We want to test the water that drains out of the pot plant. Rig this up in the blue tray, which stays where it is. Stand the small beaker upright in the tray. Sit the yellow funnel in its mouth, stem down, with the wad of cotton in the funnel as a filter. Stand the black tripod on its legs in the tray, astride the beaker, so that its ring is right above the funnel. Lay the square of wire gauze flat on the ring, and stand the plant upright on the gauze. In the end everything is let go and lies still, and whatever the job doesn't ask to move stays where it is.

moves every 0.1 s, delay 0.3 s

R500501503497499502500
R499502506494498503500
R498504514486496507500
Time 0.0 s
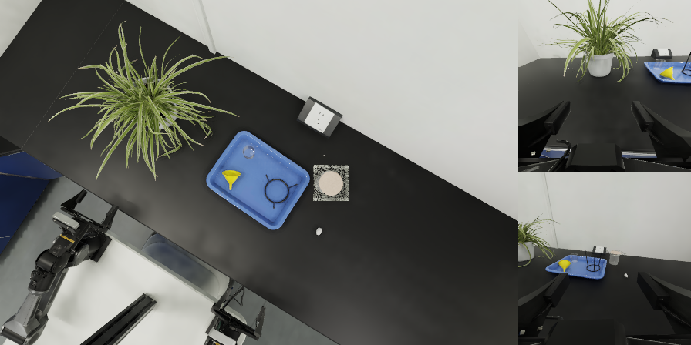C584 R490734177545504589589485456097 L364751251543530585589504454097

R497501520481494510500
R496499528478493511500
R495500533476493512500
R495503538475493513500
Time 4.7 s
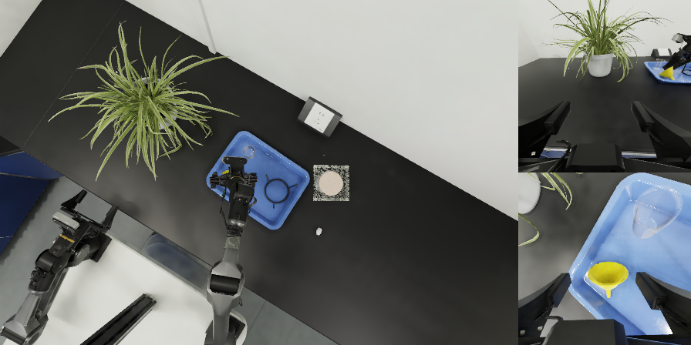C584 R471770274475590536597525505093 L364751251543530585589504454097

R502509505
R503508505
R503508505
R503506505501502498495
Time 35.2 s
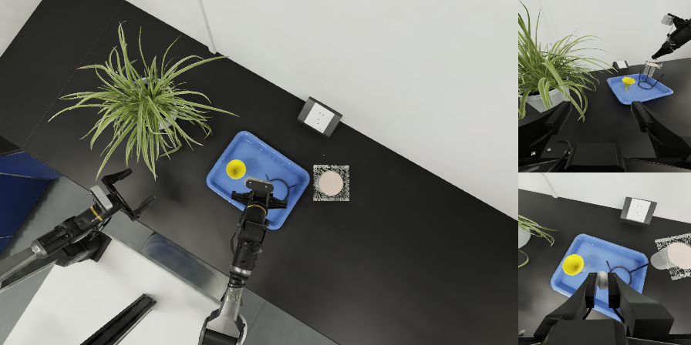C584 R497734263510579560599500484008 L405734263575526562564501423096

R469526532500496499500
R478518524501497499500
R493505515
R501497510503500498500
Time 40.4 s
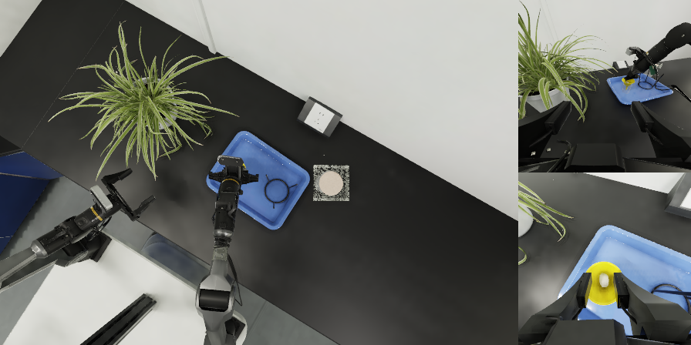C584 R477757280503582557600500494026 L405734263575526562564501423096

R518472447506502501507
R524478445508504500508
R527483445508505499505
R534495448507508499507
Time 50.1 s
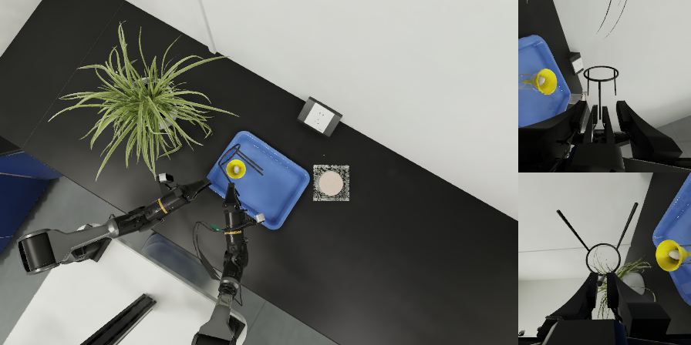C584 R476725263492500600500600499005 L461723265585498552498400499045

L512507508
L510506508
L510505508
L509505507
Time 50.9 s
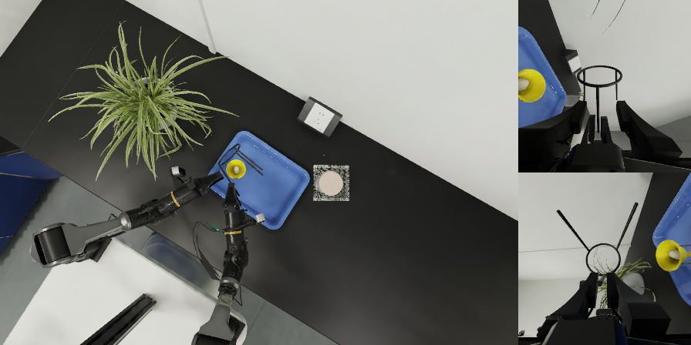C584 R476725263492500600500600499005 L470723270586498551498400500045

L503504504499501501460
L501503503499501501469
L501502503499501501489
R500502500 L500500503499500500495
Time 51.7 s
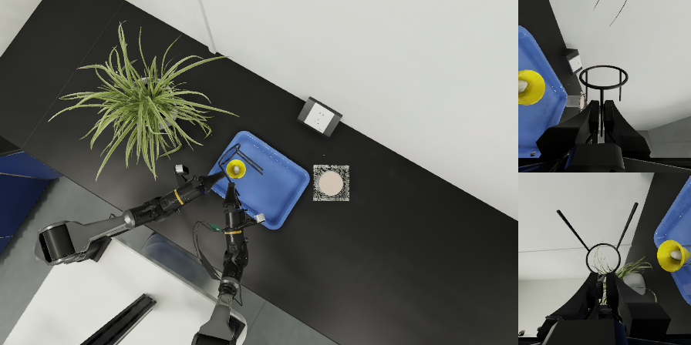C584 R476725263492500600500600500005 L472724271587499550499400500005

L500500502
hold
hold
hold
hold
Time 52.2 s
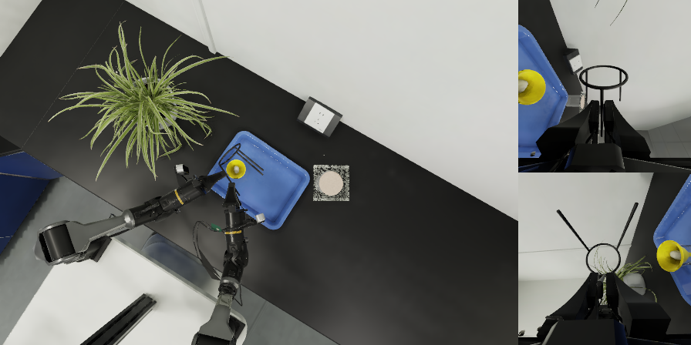C584 R477725263492500600499600500005 L472725271587500550499400500005

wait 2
R500500499500500500526
R500500499500500500526
R500501500500500500518
L500495497
R500502500 L501494495
R500502500 L501494496
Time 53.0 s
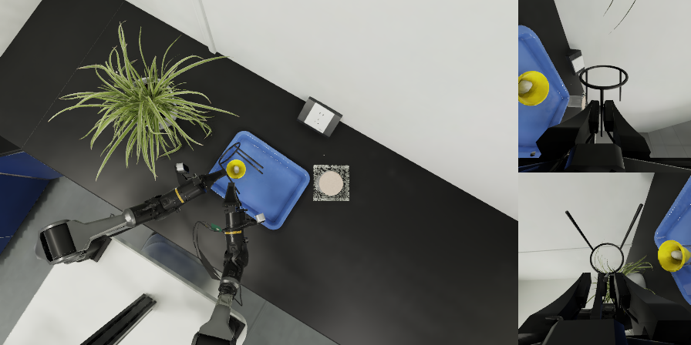C584 R476725263492499600499600501029 L472726272586501550500400503005

R501502500 L500494497
R501502500 L500494498
L500495498
L500496498
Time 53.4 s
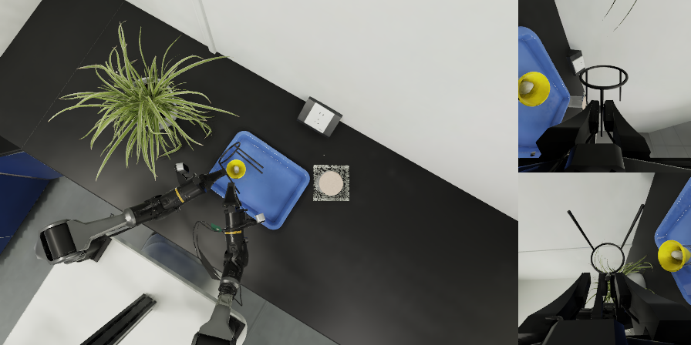C584 R476725263492499600500600501030 L472727273586501550500400502005

L500496498
R500502494 L500497499
R501502489 L500498499
R503502477
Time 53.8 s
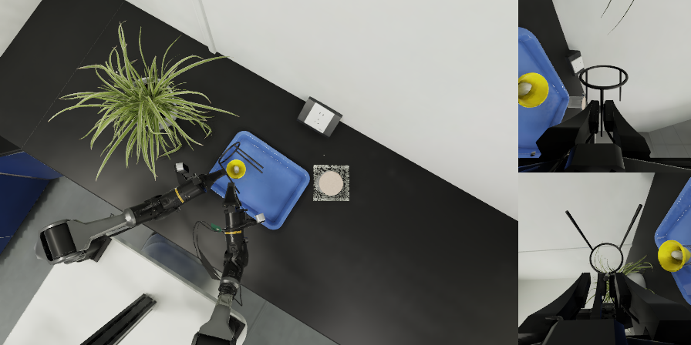C584 R476725263492499600500600501030 L472726273586500550500400501005

R506499468
R512496467502502493500
R517493470503504487500
R524492479504507477500
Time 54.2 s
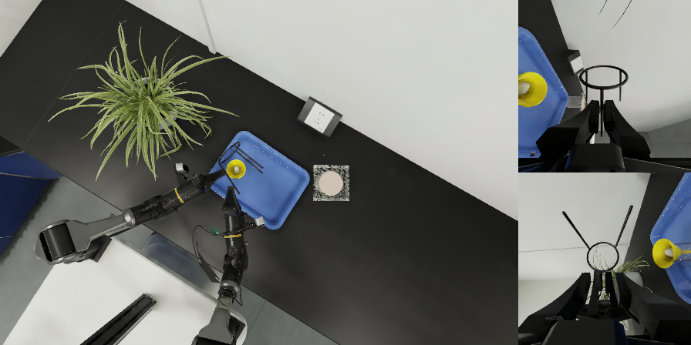C584 R476726259492501600500600499030 L472725272586500550499400501005

R529492485504509470500
R532494490503511465500 L499500500503500502495
R533495491502511464500 L498501501507500505495
R534498492501512464500 L497501502515500512495
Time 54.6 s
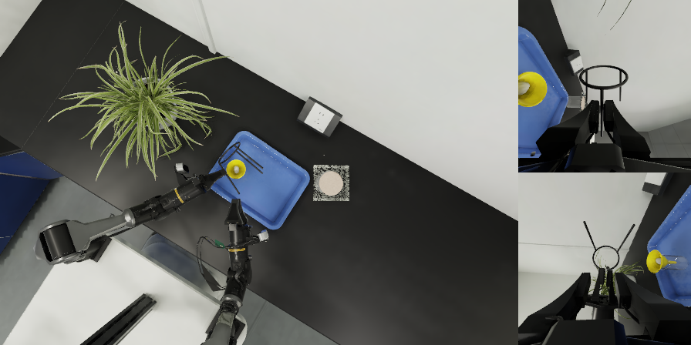C584 R482723251495499600517599502030 L472725272586500550499400501005

R536499492500512464500 L495503503521500518495
R535501492499512464505 L494506503526501523495
R536503492498513465505 L494509504529502525495
R536505493496512465500 L494511505530502526495
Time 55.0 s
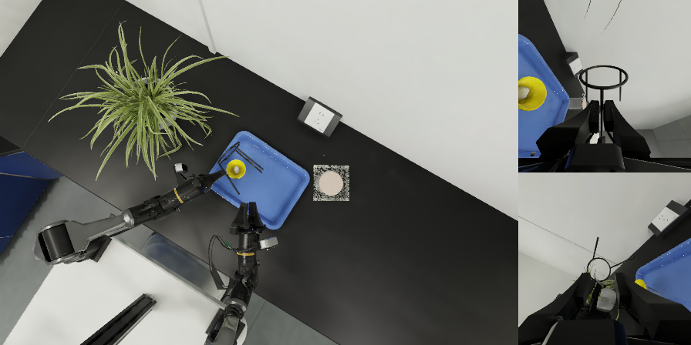C584 R491721249504496600555583502030 L472724272587500550505400492005

R536508494495512465500 L494512505530503526495
R537512495493512466500 L494513505530503526495
R535514496492512466500 L494513505531503526495
R534515496491511466500 L495512504531504525495
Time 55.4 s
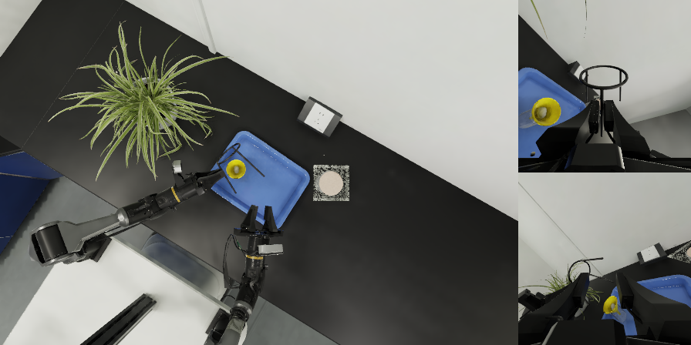C584 R501721246512494599584553493034 L470724272588507547527412461005

R533515496490511466500 L496512504531505525495
R532516496490511466500 L497512504530505525495
R531516496489510466500 L497511505530505525495
R530518496489509467505 L497511505529506523495
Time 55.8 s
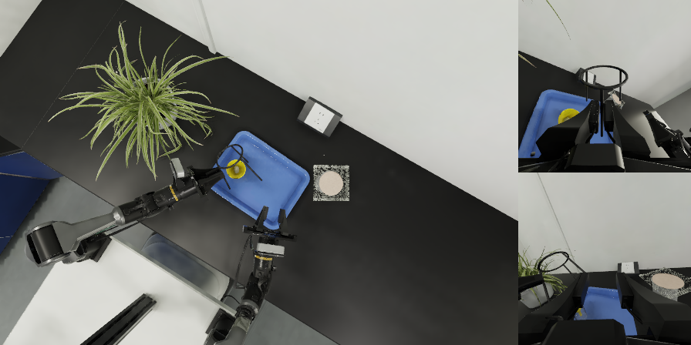C584 R511725245519496598597514481034 L469727272588515545544440433005

R530518496488509467505 L497511505528506522495
R530520496487509467500 L497510505522505518495
R530521496486508467500 L498509505516503514495
R530522496486508468500 L498506505508501508495
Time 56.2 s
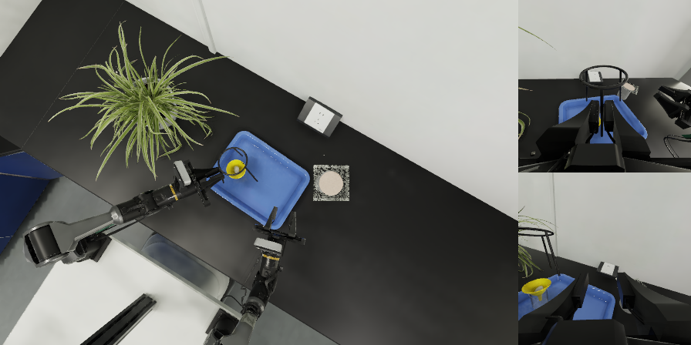C584 R519730244525499597593471475037 L468729272588522543547477415005

R529523496486507468500 L498505505504500505495
R528524496485507468500 L498504505
R528524495484506469500 L497504505
R528526495484506469505 L498504505
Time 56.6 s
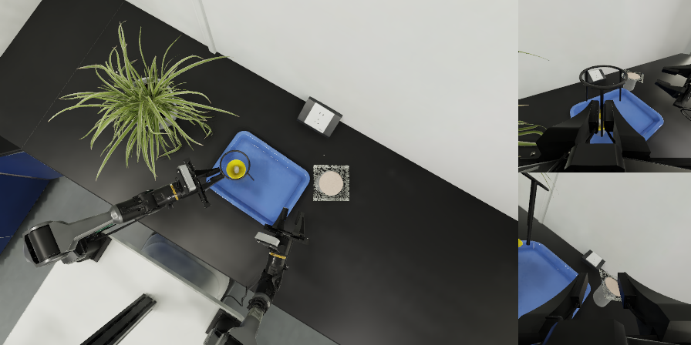C584 R527737243530503595572434479038 L468730272587526542544499410005

R528527495483505469505 L498504505
R526527496483504470500 L498504504
R525526496483504471500 L499503503
R521520496487503477500 L499502502
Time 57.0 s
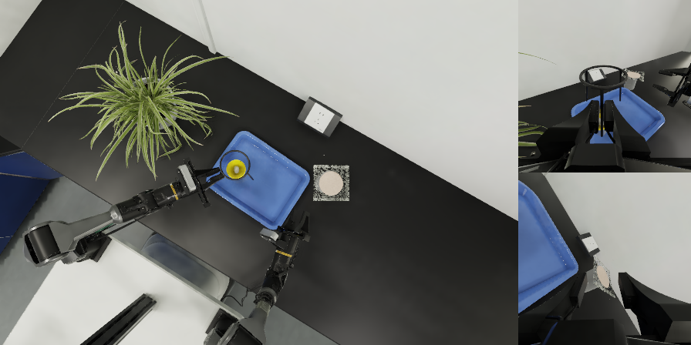C584 R534745243535508593542409492042 L468730272587527542544501410005

R517515496491503483500 L500502501
R512507497496502492500
R508501497500502497500
R506498498502502500500
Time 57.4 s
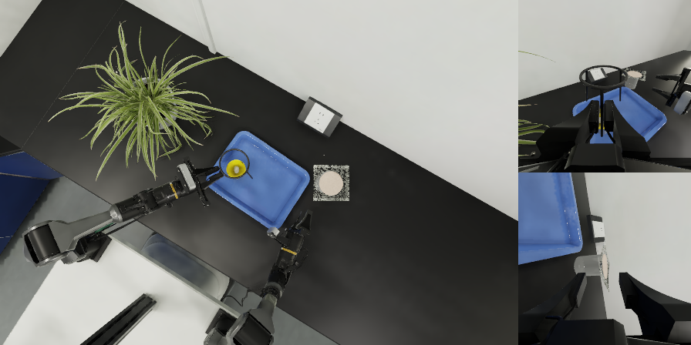C584 R540754242539514591511401510043 L467731273586528543544501410005

R505497498502502501500
R505498497502502501500
R505498497502502501500
R505498498502502501500
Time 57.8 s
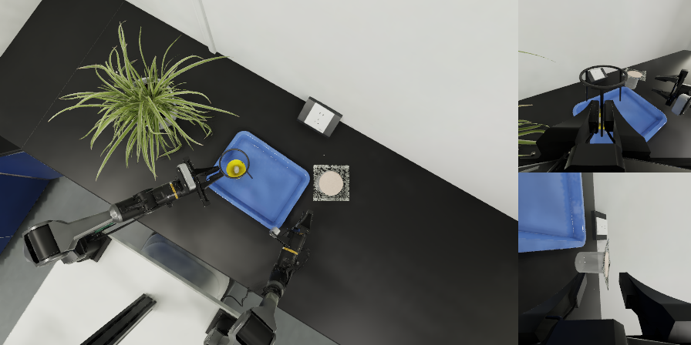C584 R541756242539514591505401513043 L467731273586528543544501410005

R503499499
hold
hold
hold
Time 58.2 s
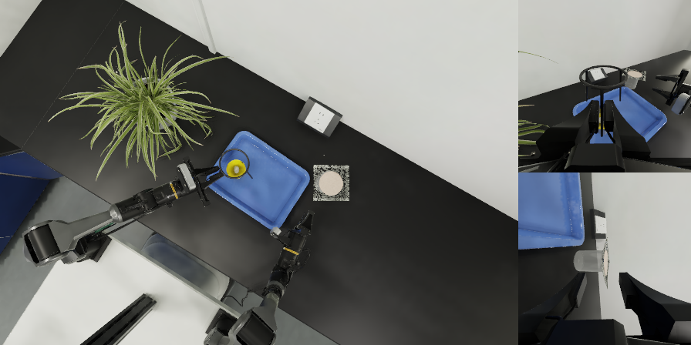C584 R542755242541513590505401512043 L467731273586528543544501410005

hold
L499505500
L499510500499499499495
L498519500
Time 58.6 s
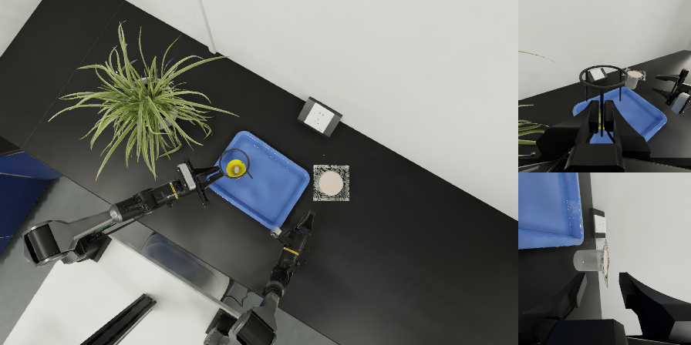C584 R542755241541513590506401511043 L467731273586528543544501410005

L496527500499498499495
L497534500
L497536500
L498536500
L499535499
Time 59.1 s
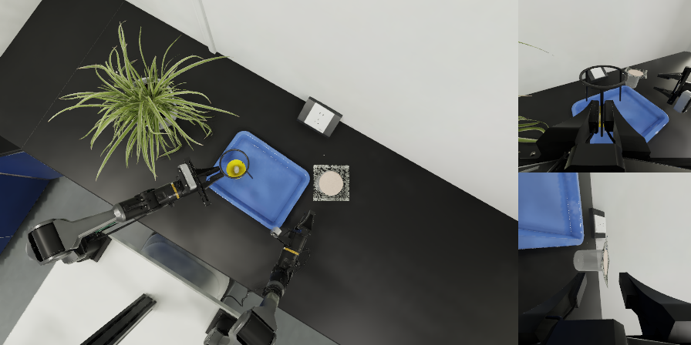C584 R542755241541513590506401511043 L467736274586527543545499411005

L499533499
L499529499
L498524499
L498518499
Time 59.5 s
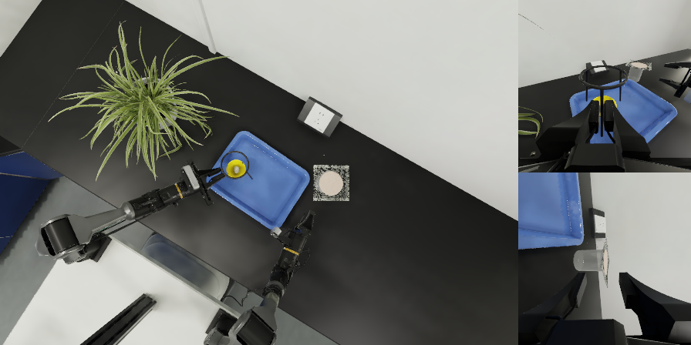C584 R542755241541513590506401511043 L467748274586528544546499411005

L497515498
L497512498
L497511498
L498510498
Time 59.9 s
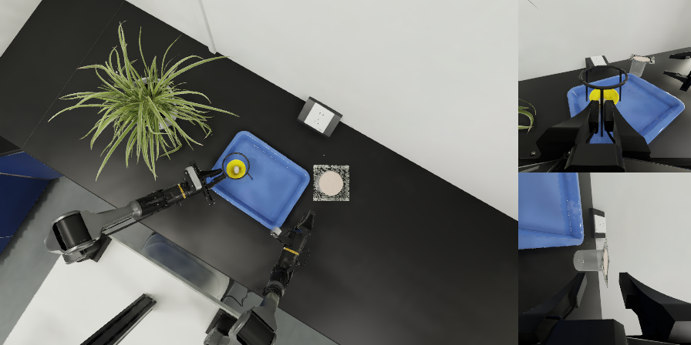C584 R542755241541513590506401511043 L467755274586528544546499411005

L498510498
L497508498
L497506498
L497505497
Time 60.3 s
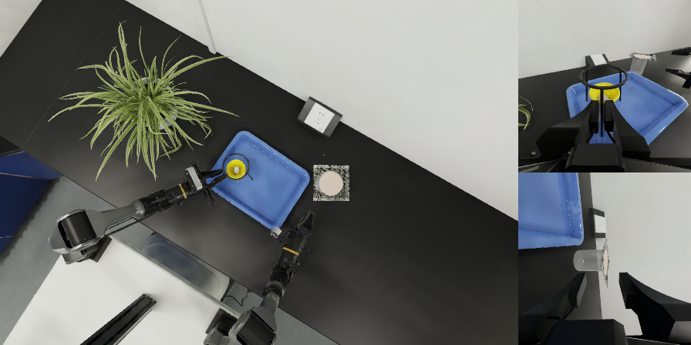C584 R542755241541513590506401511043 L467759274586527544546499411005

L497504497
L497503497
L497502497
L497502497
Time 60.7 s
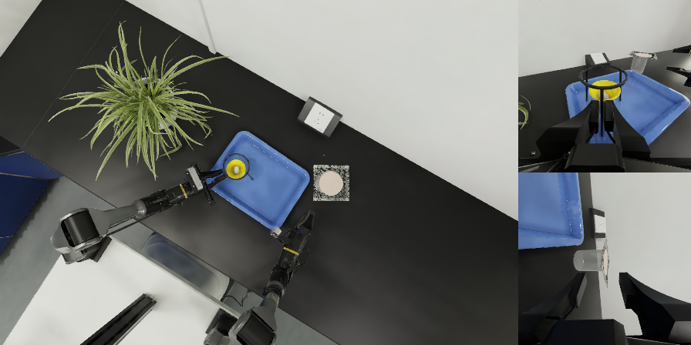C584 R542755241541513590506401511043 L467760275586527544546499411005

L497502497
L498502498
L498501498
L499501499
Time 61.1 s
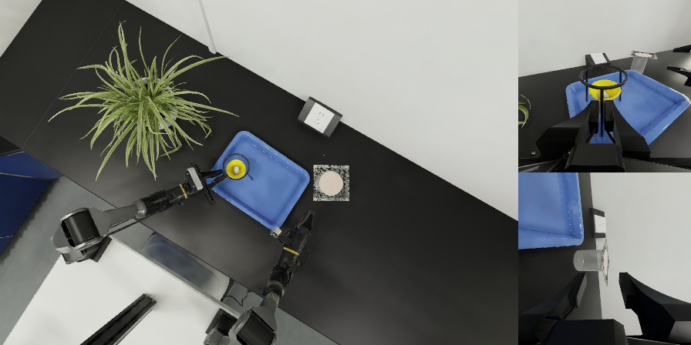C584 R542755241541513590506401511043 L467761274586527544546499411005

hold
hold
hold
R503500505 L499501499499500501521
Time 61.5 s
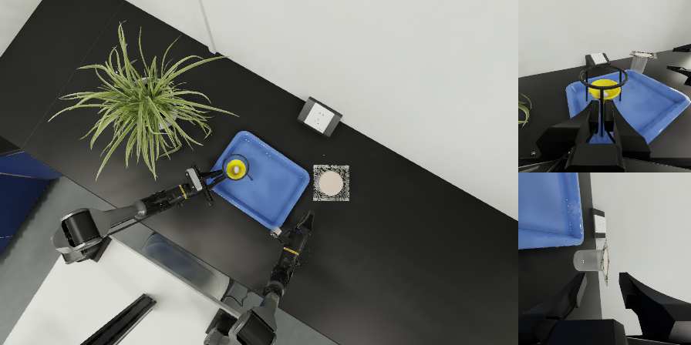C584 R542755241541513590506401511043 L466761274586526544546499411005

R506501511501501499500 L499501499499500501521
R510503519502501499500 L499501499500500501516
R512504525503502499500 L499503500
R511504528502501498500 L500504500
R510503527502501498500 L500503500
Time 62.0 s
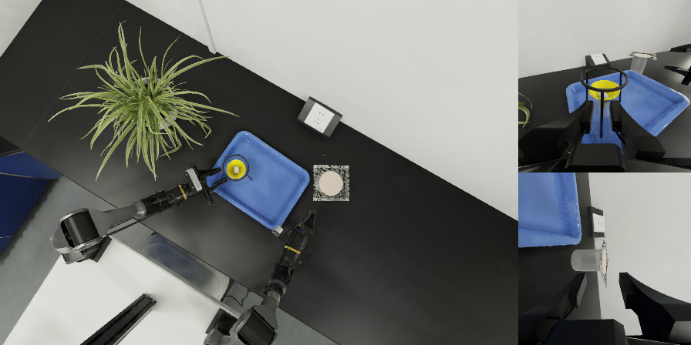C584 R544755243542511590505401510043 L466760274586526544546499411024

R509502523 L495502498
R508501519 L491500496
R505500514 L479494494499499501500
R502499511 L470488494
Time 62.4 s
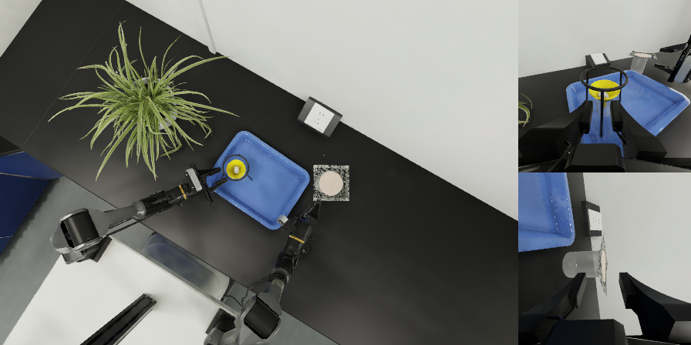C584 R549757252544507590504400506043 L466760274586527544546499411025

R500498507499500499460 L460479506498494500500
R498497504499500499460 L453474517496490501500
R498496502499500499472 L447470532494486502505
R497496502499499499493 L443472541492483503505
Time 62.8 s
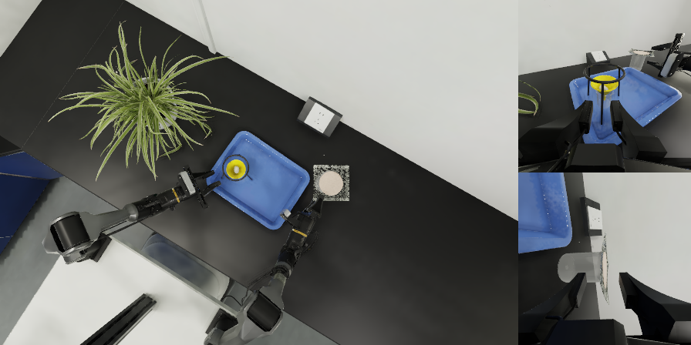C584 R551758256544507589504400506036 L459758271585529544547499412025

R497497502 L441478545490482504505
R497497502 L439482546489481504500
R497497502 L438488546488480504500
R497497501 L438491545488480505500
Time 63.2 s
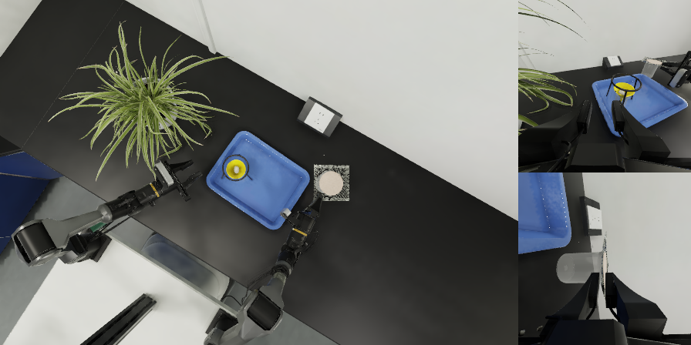C584 R551758256545507589504400505002 L443746280577532555559496419030

R497498501 L438494547487479504506
R498498501 L438494548487479503506
L438498549486479503505
L437502549485479503500
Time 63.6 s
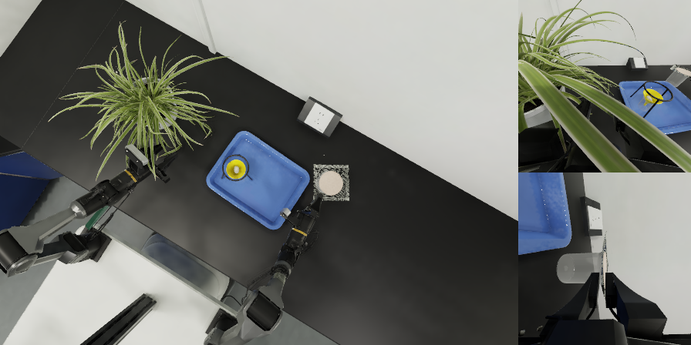C584 R551758257545507589504400506002 L422739294562541567576490436033

L437507549484479504500
L437510548484480503500
L439517546483481503505
L441523544482482503505
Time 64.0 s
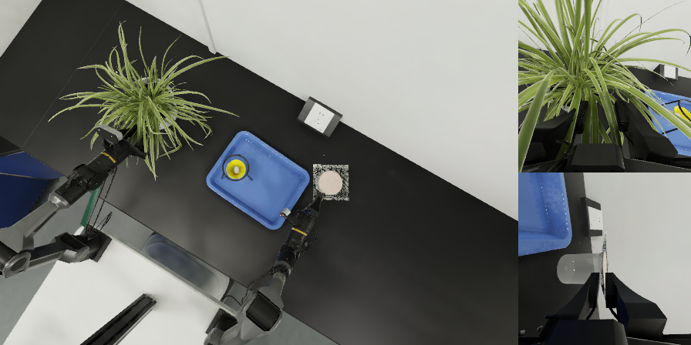C584 R551758257544508589504400507002 L401735309544551574589483458039

L453524535484486502500
L465522526487490502500
L480518515491494501500
L491514507493497501500
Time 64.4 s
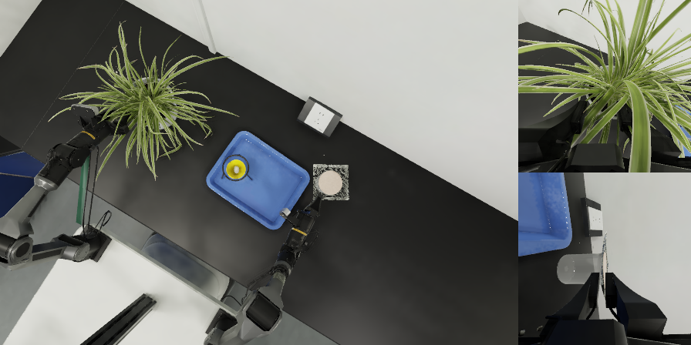C584 R551758257544508589504400507002 L381736323527562573596480481044

L496512503495498501500
L497512503496499501500
L497512503496499501500
L497512503496500501500
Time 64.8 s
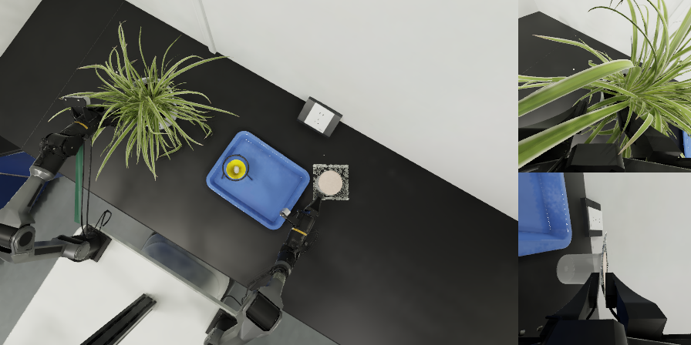C584 R551757257544508589504400507002 L375738327522567571597479489044

L497510502497500502500
L498506501
L499502501
hold
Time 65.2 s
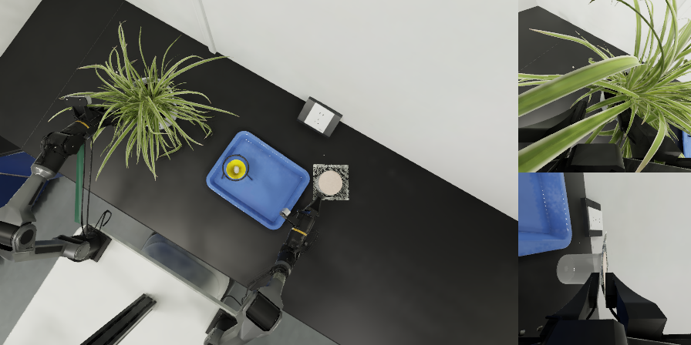C584 R551758257544508589504400507002 L375740327522569569597479490044

hold
hold
hold
R500495500
